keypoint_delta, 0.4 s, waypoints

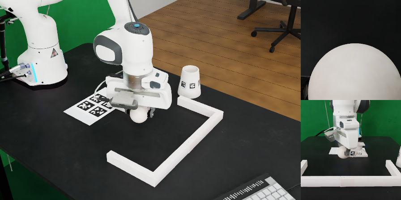R -37 674 968, 0 100 0, -97 0 25, 58. Camera 740, 0 55 84, 100 0 0

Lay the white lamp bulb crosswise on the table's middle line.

R501504511456500501544500502
